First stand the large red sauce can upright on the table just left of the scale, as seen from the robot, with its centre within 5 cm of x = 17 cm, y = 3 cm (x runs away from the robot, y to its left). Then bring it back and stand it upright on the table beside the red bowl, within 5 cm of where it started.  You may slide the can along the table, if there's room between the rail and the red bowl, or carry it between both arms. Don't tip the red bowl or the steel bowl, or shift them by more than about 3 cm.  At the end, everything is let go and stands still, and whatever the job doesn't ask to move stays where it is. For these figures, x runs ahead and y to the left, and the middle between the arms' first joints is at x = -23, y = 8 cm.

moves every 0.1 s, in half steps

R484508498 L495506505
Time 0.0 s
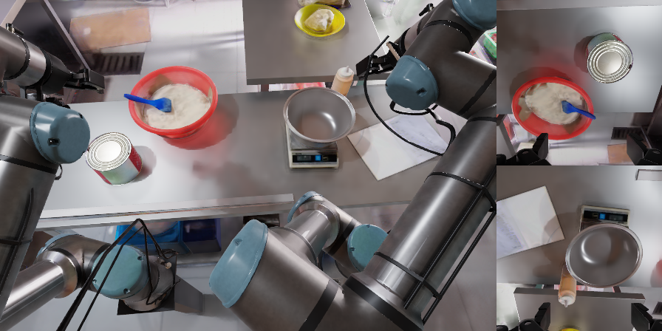C561 R573632389495588546401500489087 L398629373498587549400501494087

R467514494 L489514511496498499500
R433528487 L477528521492498497500
R407540482 L470540530490496497500
R368556477 L459554541484494496500
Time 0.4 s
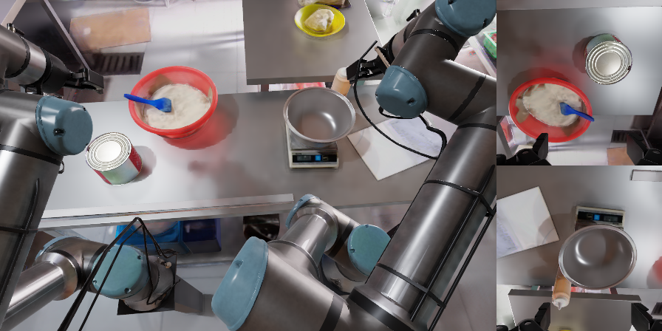C561 R567635388495588546401500489087 L396632375498588547400501493087

R338570471 L450566548481492494500
R311580468500496500500 L443576553475490493500
R291588463502494500500 L436582556471488490500
R279590462502490500500 L436586558467486490500
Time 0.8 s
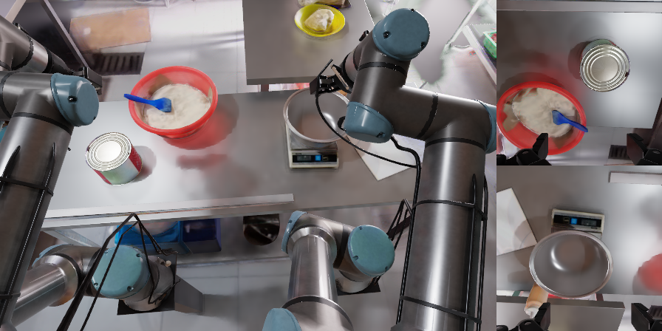C561 R545644385494588546401500487087 L390640381499593538401503489087

R271594461502488500500 L434588558463486489500
R267594460502486500500 L437590554461484489500
R263594460502486500500 L437590552459484489500
R263594460502484500500 L439590551457482487500
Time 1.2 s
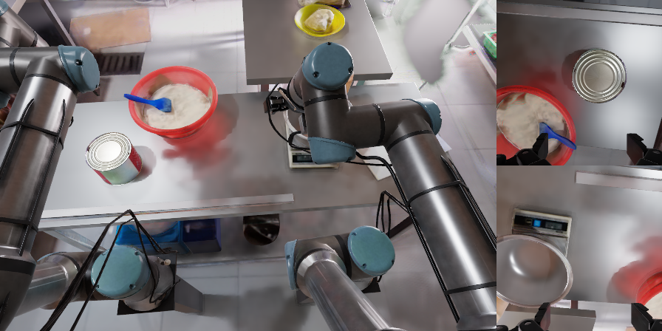C561 R518655381492588546402500482087 L382651388501597523402505482087

R261594460502484500500 L441590549455482486500
R261594460502482500500 L444590545453482486500
R261594460502482500500 L446590544453482486500
R259594459502482500500 L449590540451480486500
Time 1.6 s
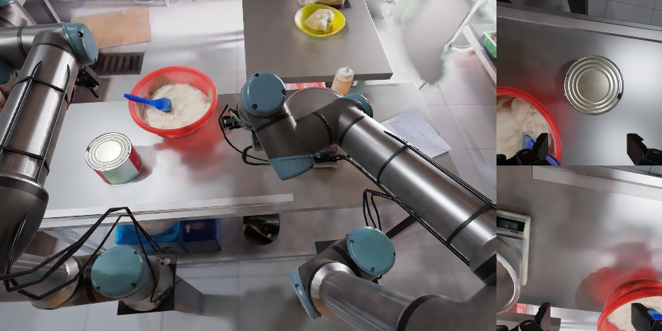C561 R490666377488588546403500475087 L375662394506600504404507474087

R259592461502480502500 L451592538451480486500
R259594461502480502500 L453592534451480486500
R259594461502480502500 L456592533451480486500
R261594464502480500500 L460594529451480486500
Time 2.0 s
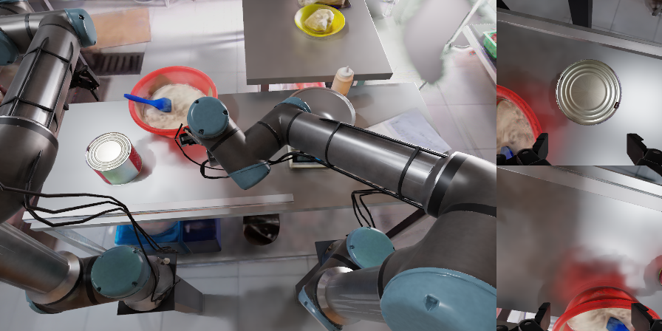C561 R461677373484588545406500467087 L370672398512598484407506465087

R261594464502480500500 L462596527453480486500
R261594464502478500500 L465598524453480486500
R261596464502478500500 L467600520455482486500
R261596464502480500500 L472604515457482487500
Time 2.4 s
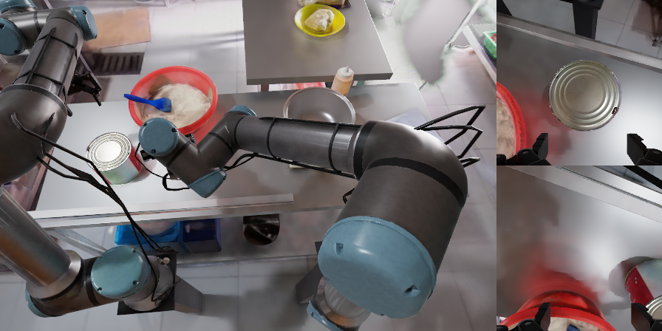C561 R432688369480587544409500459087 L365684401519592467410504457087

R261598464502480500500 L474606511459484489500
R275594465502482500500 L481606506467486490500
R288592467500484500500 L486604500477490493500
R318582471500490500500 L493596495484494496500
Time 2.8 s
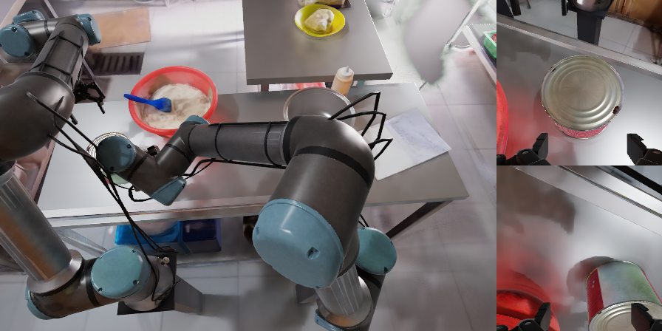C561 R405698365476587543412500452087 L363696402525586456413501451087

R344572474500494500500 L497588492492496497500
R382558479 L501572490
R411546483 L503558488
R443530489 L503540490
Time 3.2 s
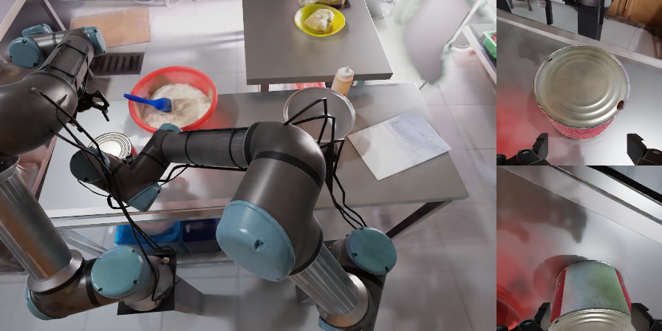C561 R390705363475587543413500450087 L363704401527585454413500450087

R467520492 L503526494
R482512496 L502514496
R490506497 L500508498
R496504498 L500504498
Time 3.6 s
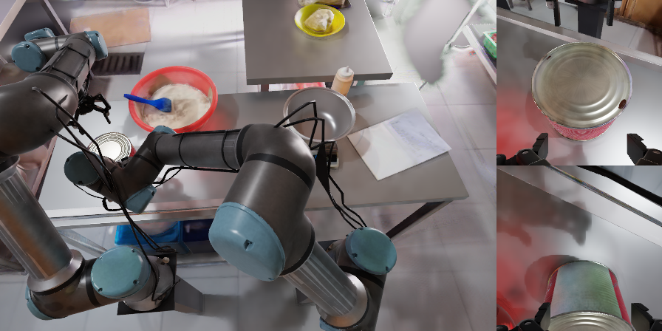C561 R386707362475587543413500450087 L363707400527585454413501450087

R498504498
hold
hold
hold
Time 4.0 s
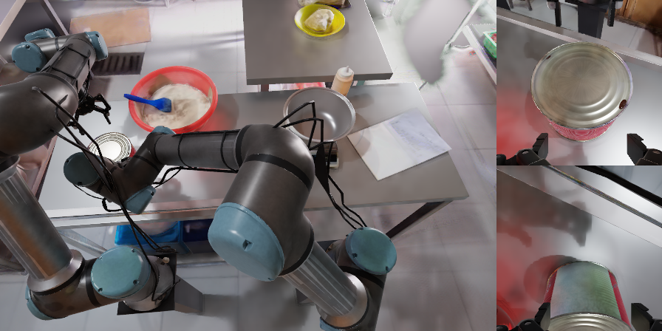C561 R386707362476587543413500450087 L363708400527585454413500450087

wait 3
R500510502 L502512500
R499522504 L502524500
R501542508 L504544501
R501560510 L506560501
R500576514 L508574499
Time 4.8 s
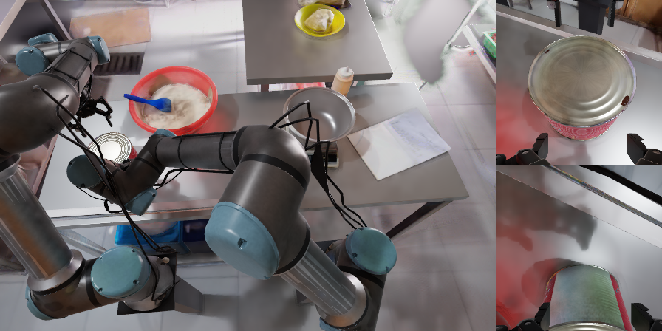C561 R386712362476587543413500450087 L363712400527585454413500450087

R500586516 L513584496
R496580520 L515578490
R493572523 L516572484
R489554525 L517552480
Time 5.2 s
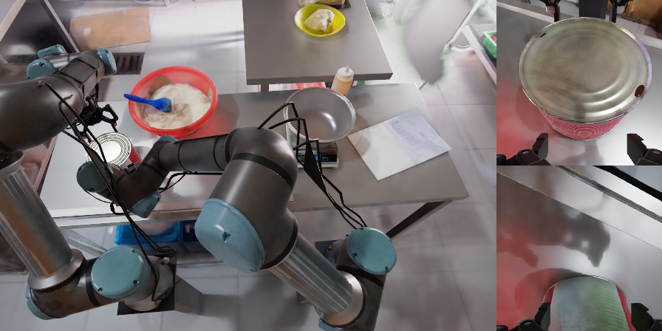C561 R386721364476587543413500450087 L365721399527585454413500450087

R487536527 L517536476
R487520525 L517522478
R487510523 L514510482
R492504517 L510502487
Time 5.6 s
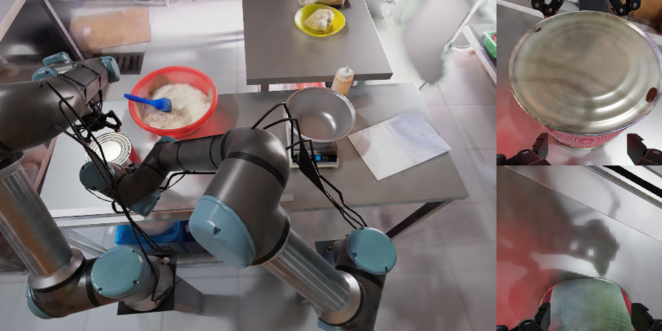C561 R384725367476587543413500450087 L367725396527584454413500450087

R495502511 L507498493
R497502508 L504498497
R499502504 L502498498
hold
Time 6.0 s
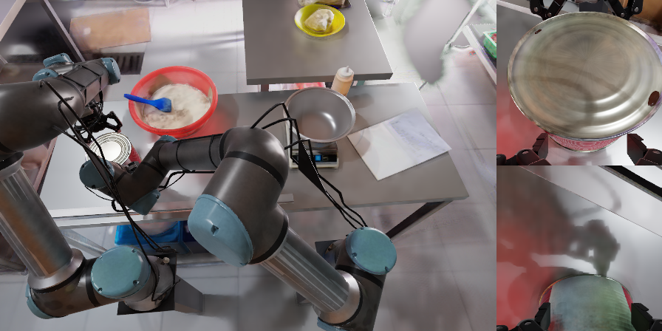C561 R384725368476587543413500450088 L367725396527585454413500450087

hold
R498500502 L502498500
L502498498
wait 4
R500498502
R500496502 L502498498
R502496502 L502496498
R502494502 L502496498
R502494502 L504496497
R502492502 L504494497
R501492504 L504494497
R499490504 L502494496
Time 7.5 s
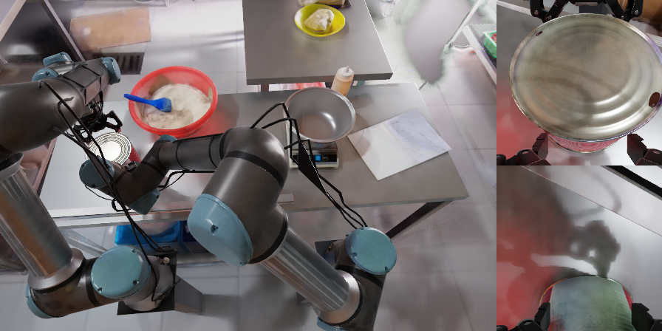C561 R384725368476587543413500450088 L367724396527585454413500450088

R499490504 L502496496
R499488504 L502496496
R499488504 L502496496
R499486504 L502496496
R499482504502498502500 L505492495
R501478504 L505488495
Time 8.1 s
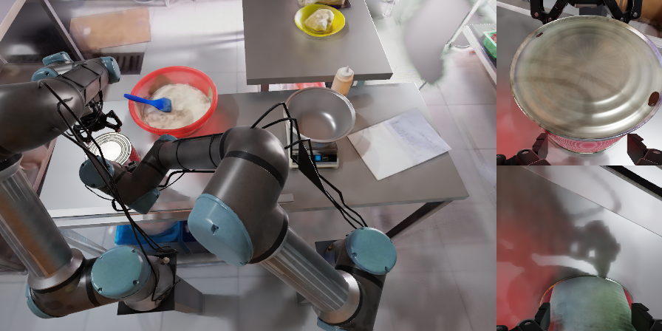C561 R384725368476587542413501450088 L367724396527585454413500450088

R501470504 L505482495498498500500
R503464504 L507478493
R503456504502496502500 L509470493498496500500
R505450505 L509464493
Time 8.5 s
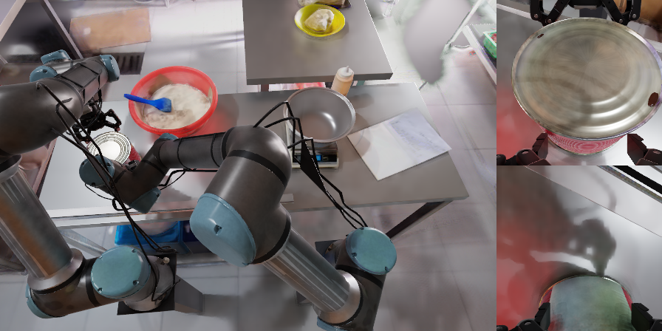C561 R385723368476588542414501449088 L368721395527585455414500450088

R505456505 L509470493
R503464504 L509478495
R501472506 L507488495
R499478506 L504494497
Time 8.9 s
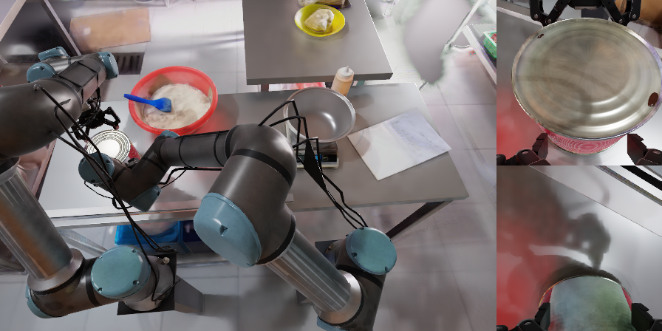C561 R385720368476588542415501448088 L368718395527585455414500449088

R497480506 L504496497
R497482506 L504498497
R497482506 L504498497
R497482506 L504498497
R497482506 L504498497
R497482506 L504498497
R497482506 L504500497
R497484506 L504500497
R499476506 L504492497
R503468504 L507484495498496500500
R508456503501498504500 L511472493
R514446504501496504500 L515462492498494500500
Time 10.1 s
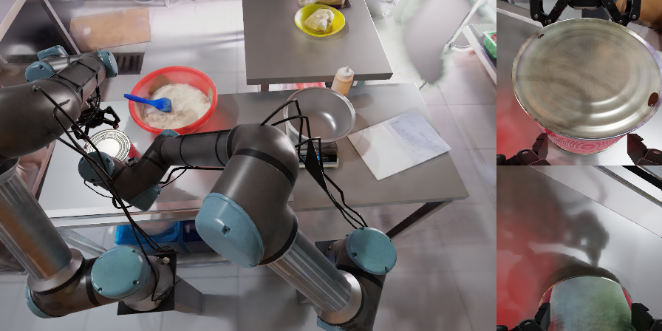C561 R386718368475588541415501448088 L369717394527585455414500448088

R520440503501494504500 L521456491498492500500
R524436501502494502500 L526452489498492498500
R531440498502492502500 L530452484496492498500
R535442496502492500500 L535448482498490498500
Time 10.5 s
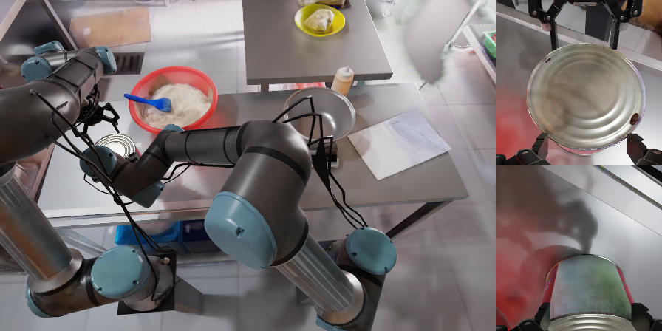C561 R389712368473587541416500445088 L371711393529585455416500446087

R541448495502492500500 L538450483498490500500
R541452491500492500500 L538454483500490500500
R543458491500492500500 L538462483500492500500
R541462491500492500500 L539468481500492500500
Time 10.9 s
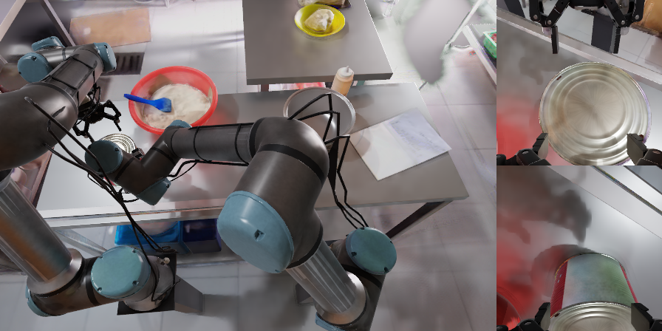C561 R393706367472587540418500443087 L376706391530585456418500443087

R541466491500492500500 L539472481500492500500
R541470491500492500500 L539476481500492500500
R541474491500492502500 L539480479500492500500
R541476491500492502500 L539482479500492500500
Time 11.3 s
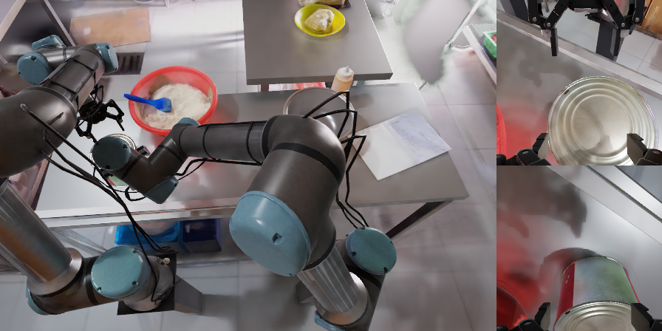C561 R398703366471587539420500440087 L381703389532585457420500440087

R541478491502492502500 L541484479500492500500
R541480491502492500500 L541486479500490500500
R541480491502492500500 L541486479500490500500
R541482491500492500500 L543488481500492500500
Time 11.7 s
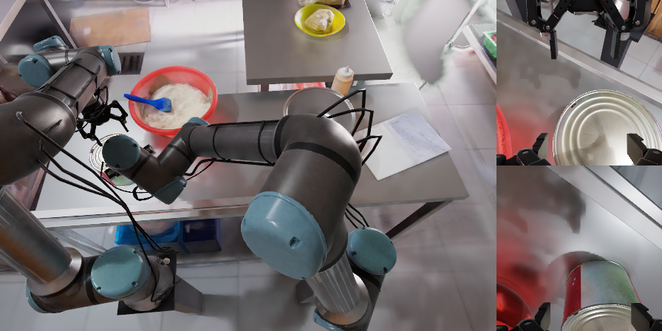C561 R403701365469587539422500437087 L385701386533584458422500437087

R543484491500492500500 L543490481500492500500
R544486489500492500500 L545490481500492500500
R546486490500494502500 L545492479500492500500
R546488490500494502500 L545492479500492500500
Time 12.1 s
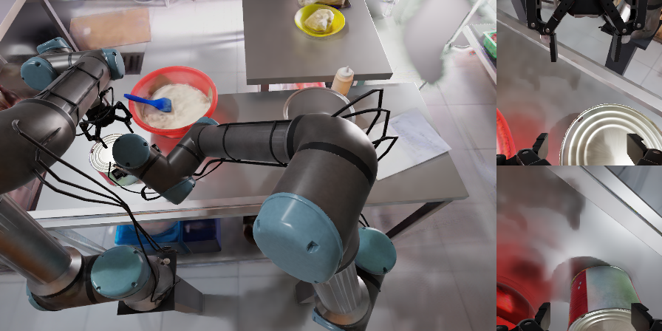C561 R408700364468587537424500435087 L391699383535584459424500435087

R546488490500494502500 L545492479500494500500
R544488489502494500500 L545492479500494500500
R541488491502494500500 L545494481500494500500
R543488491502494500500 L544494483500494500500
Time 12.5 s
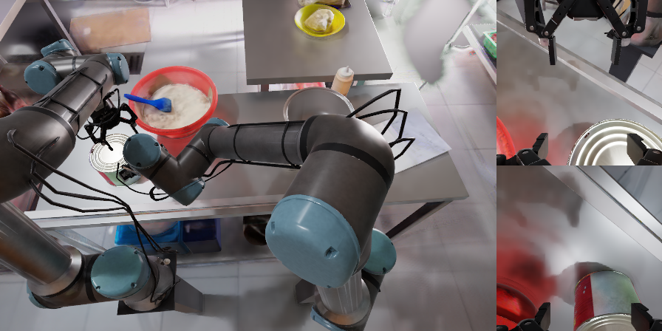C561 R413699363467587537426500433087 L396698381536584460426499433087

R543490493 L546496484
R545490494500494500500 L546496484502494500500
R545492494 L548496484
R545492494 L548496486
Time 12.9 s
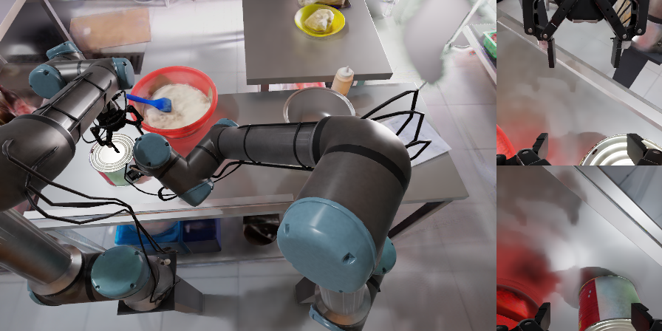C561 R419698363467587536427501431087 L402698379536585461427500432087

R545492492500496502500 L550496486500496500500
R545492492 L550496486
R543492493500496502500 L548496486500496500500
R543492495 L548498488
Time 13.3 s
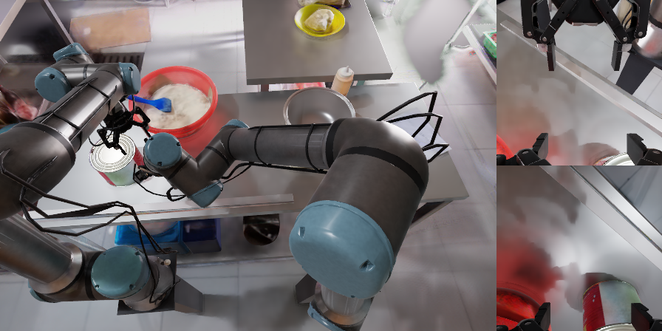C561 R424698362466587535428500430087 L408697377537585461428500431087

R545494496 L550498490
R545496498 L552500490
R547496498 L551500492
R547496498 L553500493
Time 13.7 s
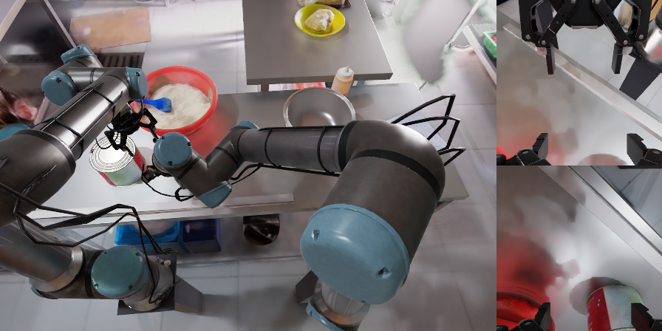C561 R429698362465587535429500430087 L414697375537585462429500430087

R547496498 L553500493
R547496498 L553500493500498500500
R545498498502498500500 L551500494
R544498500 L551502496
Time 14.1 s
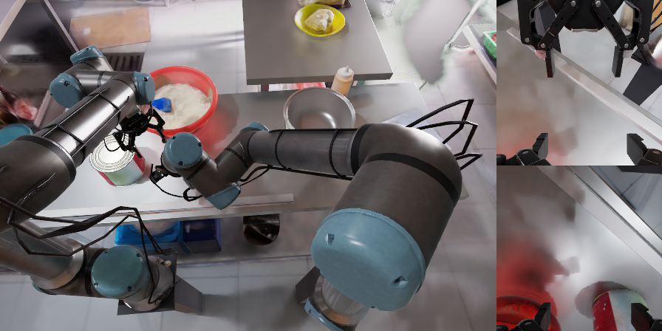C561 R435698362465587535429500430087 L420697374537585462429500430087

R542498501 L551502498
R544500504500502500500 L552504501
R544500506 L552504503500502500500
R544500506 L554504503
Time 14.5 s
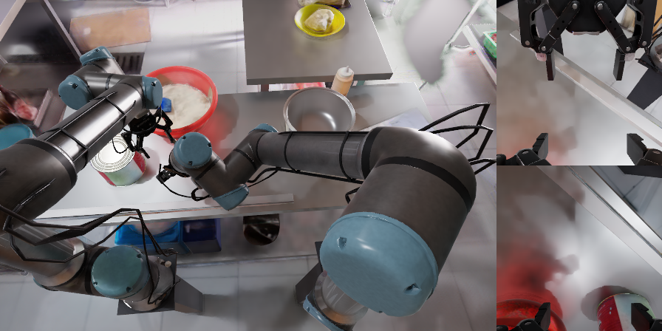C561 R440698362465587535429500430087 L426697374537585462429500430087

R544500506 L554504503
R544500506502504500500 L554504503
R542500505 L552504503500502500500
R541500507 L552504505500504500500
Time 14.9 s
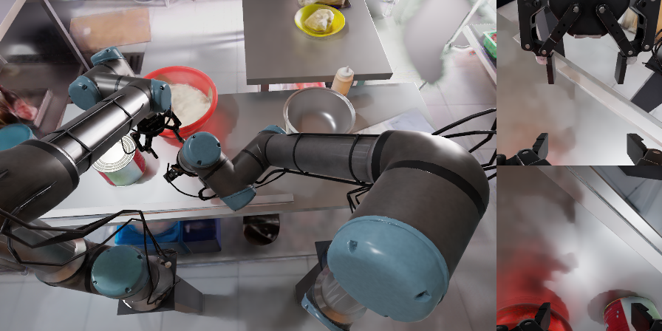C561 R445698363466587536428500430087 L433698374537585461428499430087

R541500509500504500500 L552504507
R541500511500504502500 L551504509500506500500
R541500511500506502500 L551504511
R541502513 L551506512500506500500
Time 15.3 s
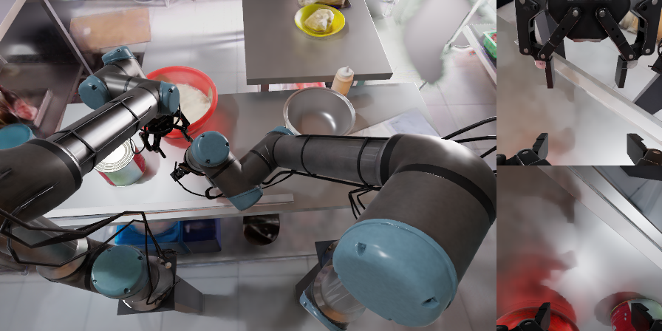C561 R449699364466587536427500432087 L439698375536585461427499432087

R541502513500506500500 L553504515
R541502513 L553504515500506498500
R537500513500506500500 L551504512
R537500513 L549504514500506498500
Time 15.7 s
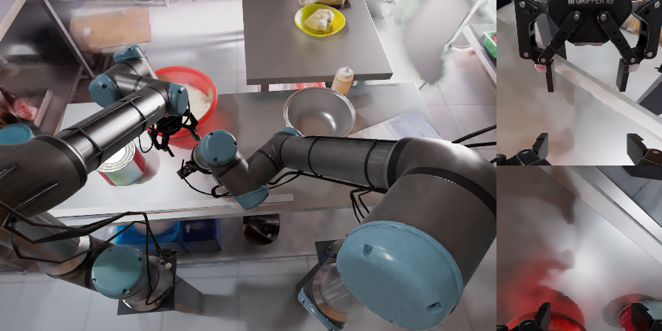C561 R454699366467587537426500433087 L444698376535585460425500434087

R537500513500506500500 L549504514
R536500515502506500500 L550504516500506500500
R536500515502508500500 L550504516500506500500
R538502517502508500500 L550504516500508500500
